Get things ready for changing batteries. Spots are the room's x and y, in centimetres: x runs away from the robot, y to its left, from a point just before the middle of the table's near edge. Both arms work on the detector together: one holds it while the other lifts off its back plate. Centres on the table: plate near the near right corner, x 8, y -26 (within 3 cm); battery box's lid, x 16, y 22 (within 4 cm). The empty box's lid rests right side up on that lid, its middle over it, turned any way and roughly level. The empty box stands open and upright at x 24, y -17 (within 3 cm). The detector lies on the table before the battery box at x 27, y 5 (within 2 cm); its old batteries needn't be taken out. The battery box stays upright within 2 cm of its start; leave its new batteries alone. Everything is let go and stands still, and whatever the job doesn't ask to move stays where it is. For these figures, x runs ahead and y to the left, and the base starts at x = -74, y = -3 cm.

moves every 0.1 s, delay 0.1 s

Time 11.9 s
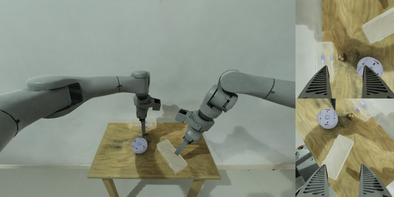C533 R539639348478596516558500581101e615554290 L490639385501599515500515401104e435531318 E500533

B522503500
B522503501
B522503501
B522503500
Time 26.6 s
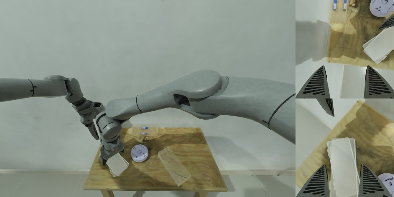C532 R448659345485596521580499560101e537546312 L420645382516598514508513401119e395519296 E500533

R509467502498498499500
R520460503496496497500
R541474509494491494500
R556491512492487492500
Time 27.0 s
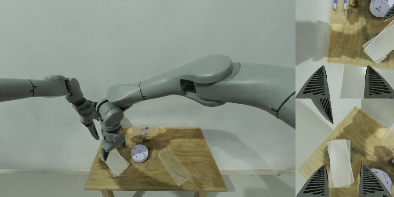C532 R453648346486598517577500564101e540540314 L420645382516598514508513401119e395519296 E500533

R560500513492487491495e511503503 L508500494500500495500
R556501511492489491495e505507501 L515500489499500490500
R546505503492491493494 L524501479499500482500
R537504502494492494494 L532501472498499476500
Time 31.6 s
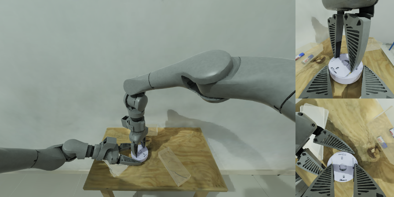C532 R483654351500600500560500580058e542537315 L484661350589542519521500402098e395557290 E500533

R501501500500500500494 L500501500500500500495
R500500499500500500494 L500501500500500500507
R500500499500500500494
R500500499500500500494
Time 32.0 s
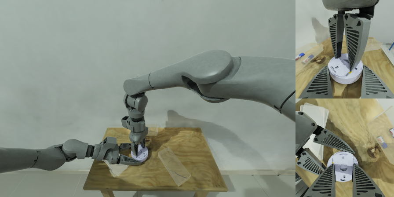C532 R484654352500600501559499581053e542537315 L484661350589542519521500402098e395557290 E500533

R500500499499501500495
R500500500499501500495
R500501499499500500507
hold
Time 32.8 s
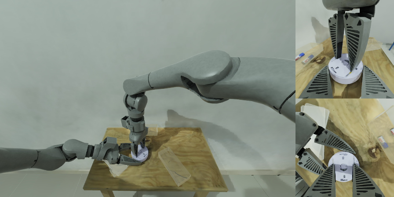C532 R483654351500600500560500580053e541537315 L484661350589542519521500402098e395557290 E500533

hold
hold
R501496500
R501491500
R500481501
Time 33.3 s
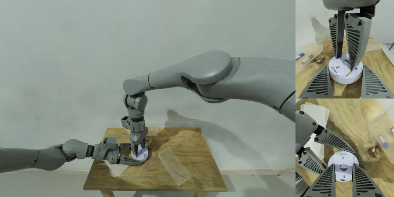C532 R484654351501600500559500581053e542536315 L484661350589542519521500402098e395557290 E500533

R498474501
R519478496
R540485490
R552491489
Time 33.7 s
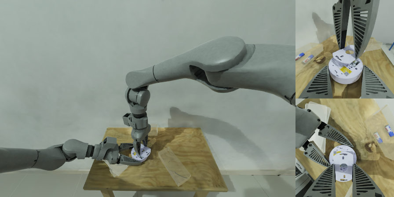C532 R490647348501600499558500581053e549530316 L484661350589542519521500402098e395557290 E500533

R557495487
R558496485 L500491503500498500500
R558496487 L501481505500496500500
R558496488 L508482518500487500500
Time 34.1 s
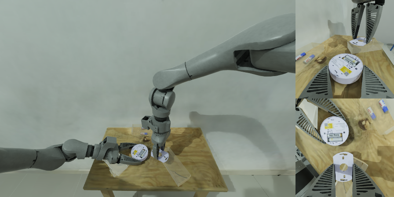C532 R517646340501600499559500581053e578521315 L484658351588542522524499403098e393555288 E500533

R557496487e563501479 L513488532500478500500
R556497487e562505473 L515494531500477500500
R559499483 L515496530500478500500
R559498482 L514499523500482499500
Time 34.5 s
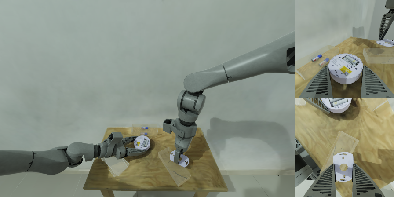C532 R538646334501600500559500581053e598521307 L487656364577543547552501415098e390552286 E500533

R558496483 L515501516500486499500
R554502484 L511504509500492499500
R551507486 L509506502
R532518491 L504506501
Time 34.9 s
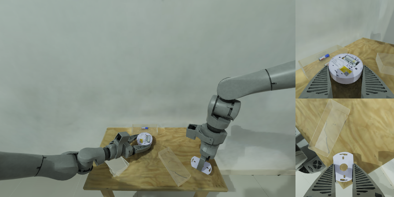C532 R563648327501600500558500581053e616523293 L490658370568543560566501425098e392555287 E500533

R513528496 L503503502e501507498
R502527497 L503502502e501506498
R498521498 L503507496
R497514501 L503503498
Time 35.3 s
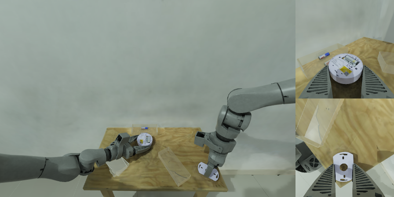C532 R569658325501600500559500580053e621528287 L491661371567542560567500425098e393557287 E500533

R498510501 L503500499
R498507501 L503499498
R497506501 L502499498
R497507502 L502500498
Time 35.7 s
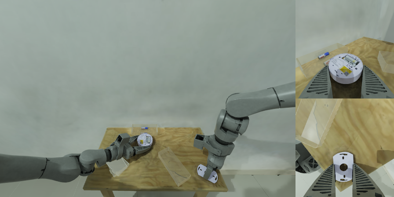C532 R569661324500600499559500580053e620530288 L491661371568542560566500425098e393558287 E500533

R498507503 L502500498
R499504503 L502500499
R498501502
R497500502
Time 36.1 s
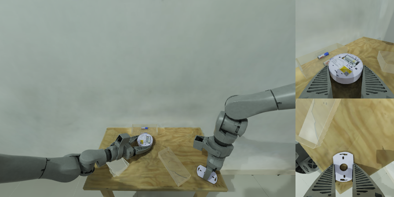C532 R570663324501600500559500580053e620531288 L491661371568542560566500425098e393558287 E500533

R497500502
R497500502
R497500502
R498500501
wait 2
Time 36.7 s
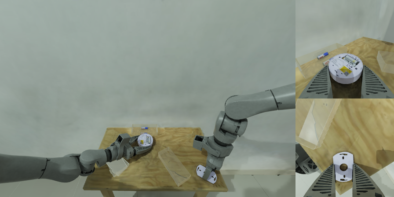C532 R569663325500600500559500580053e620531288 L491661371568542560566500425098e394558287 E500533

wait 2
R500500500500500500526 L500500500500500500517
R500500500500500500526 L500499500500500500517
R499500499500500500514 L500500500499500500510
hold
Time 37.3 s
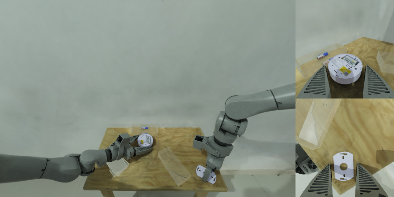C532 R569663325500600500559500580076e620531288 L492661370568542560566500425113e393558287 E500533

R500489500 L493492497
R500478500 L488485492
R491464504501504501526 L482475489499503502500
R480455508502507501526 L479468486498508505500
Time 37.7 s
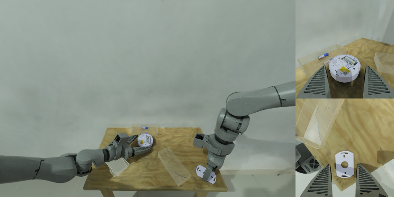C532 R566655324499600500562501579089e620528288 L489656366570544557564499423114e389552284 E500533

R462469514504513502513 L481469495496513508500
R447487517506517502500 L486475502495517510500
R443498518506518503500 L490477509496515508500
R444501515504517503500e478509524 L491481509497512507500
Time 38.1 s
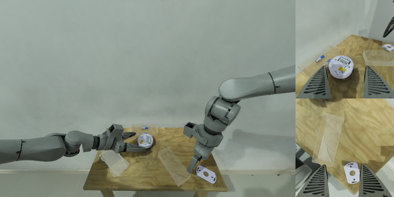C532 R547647330496600507578499562101e615525294 L484646363575555537545499411114e384540281 E500533

R453502512503514503500e480510521 L494487507498509505500
R463505506502511502500 L497490506500506504500
R474502505502508501500 L498495504500503502500
R482501503502505501500 L499497503
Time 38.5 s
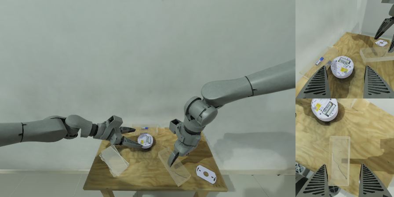C532 R533647334494599511588500548101e609527301 L482643364575560529537499407114e385535283 E500533

R491500501 L499499503
R496500499e496493503 L500498503
Re496493503 L500498503
R499498502 L500498502
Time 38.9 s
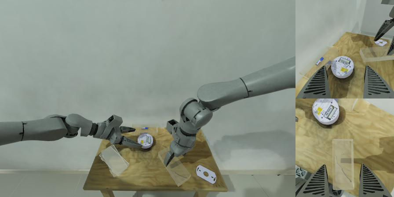C532 R529648335494599513589500545101e606527302 L482643364575560529536499407114e385535283 E500533

hold
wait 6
R500507499
R499514498
R499517499
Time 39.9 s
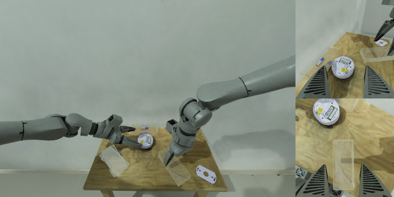C532 R529649335494599513589500545101e606526303 L482642365575560529536500407114e385535283 E500533

R499516499e494501505
R500514500e493498505
R499510505
R499510505
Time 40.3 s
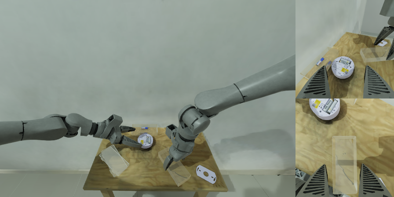C532 R529654334494599512589500545101e604527304 L482642365575560529536499407114e385535283 E500533

R500511502
R500508501
R500504501
R500502501500500500495
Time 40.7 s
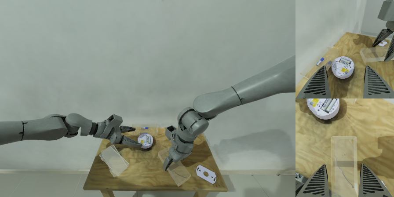C532 R529657334494599512589500545101e603529305 L482642365575560529536499407114e385535283 E500533

R500501502500500500495
R500501501500500500494e496493503
R500500500500500500494e496492503
R499497503501500500494
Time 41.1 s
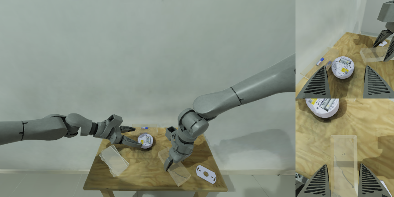C532 R529657335494599513589500545092e603528305 L482642365575560529536499407114e385535283 E500533

R500499500500500500494
R500500501500500500494
R500500501500500500494
R500500500500500500494
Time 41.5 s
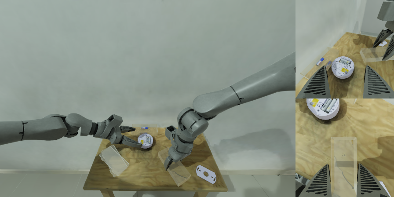C532 R529657335494599513589500546083e602527306 L482642365575560529536499407114e385535283 E500533

R501500500500501500494
R500500499500500500494
R500501499500500500494
R500501500500500500494
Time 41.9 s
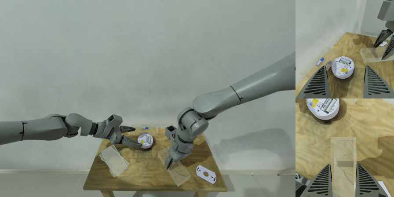C532 R529657334494599513589500545075e602527306 L482642365575560529536499407114e385535283 E500533

R500501500500500500495
R500501500500500500495
R501490500500500500507
R502480500
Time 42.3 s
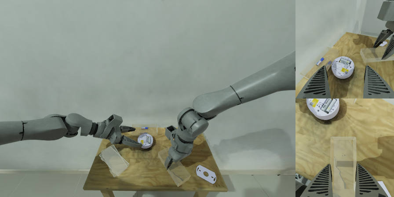C532 R529657334494599513589500545075e602526305 L482642365575560529536499407114e385535283 E500533

R514483521
R523491541500499500500
R530496553
R532498554500498499500
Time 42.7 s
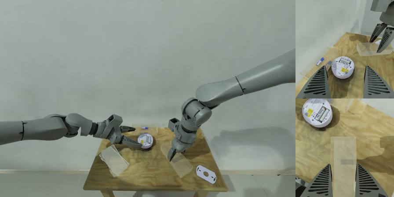C532 R536652347493599512589501546075e603523305 L482642365575560529536499407114e385535283 E500533

R528499548
R523501539e496512504
R516506525e497515503
R513513512
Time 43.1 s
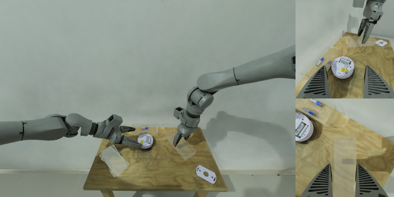C532 R545652364494599513588500547075e601525306 L482642365575560529536499407114e385535283 E500533

R506512504
R501509500
R500507499
R500507501
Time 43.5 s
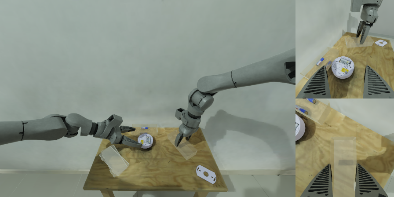C532 R547655365494599512588500547075e601528307 L482642365575560529536499407114e385535283 E500533

R499504501
R499502501
hold
hold
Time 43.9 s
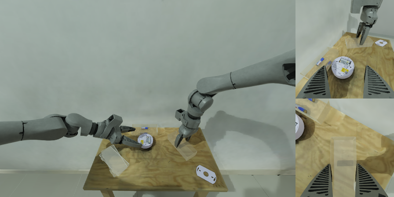C532 R547656365494599512588500547075e600529307 L482642365575560529536499407114e385535283 E500533

R499501501501499500528
R499500501501499500528
R500500500500500500515
hold
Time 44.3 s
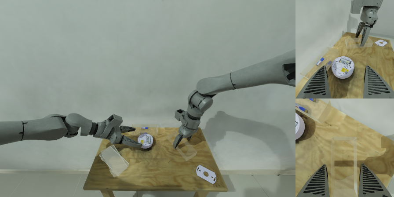C532 R547656365494599512588500547101e601529307 L482642365575560529536499407114e385535283 E500533

R501493500
R500486499
R500476500
R500469500
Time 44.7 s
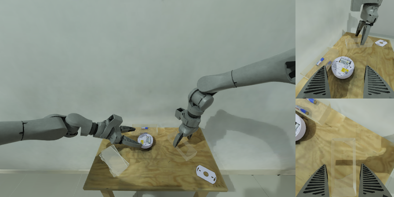C532 R547653365494599512588499547101e601527306 L482642365575560529536499407114e385535283 E500533

R500470501
R500474501
R500481500
R500486499e504498497
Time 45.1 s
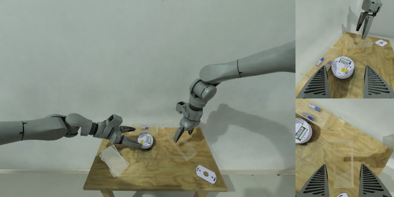C532 R547643366494599513588499547101e602522305 L482642365575560529536499407114e385535283 E500533

R500492498e504501498
R501499496
R500501496
R499501496
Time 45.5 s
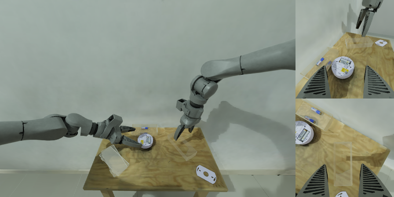C532 R547640366494599513588499547101e603521305 L482642365575560529536499407114e385535283 E500533

R499501496
R499501497
R500501498
hold
hold
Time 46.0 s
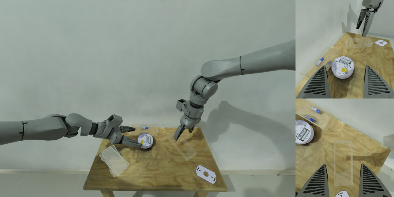C532 R547640366494599513588499547101e603522305 L482642365575560529536499407114e385535283 E500533

hold
hold
hold
hold
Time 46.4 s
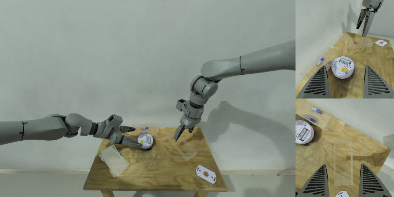C532 R547640366494599513588499547101e603522305 L482642365575560529536499407114e385535283 E500533

hold
hold
hold
hold
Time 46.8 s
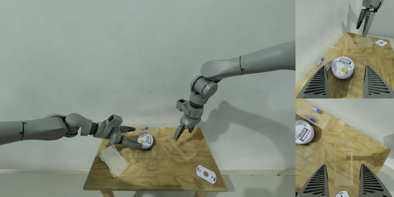C532 R547640366494599513588499547101e603522305 L482642365575560529536499407114e385535283 E500533

hold
hold
hold
hold
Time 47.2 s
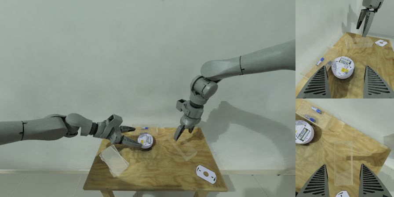C532 R547640366494599513588499547101e603522305 L482642365575560529536499407114e385535283 E500533

done
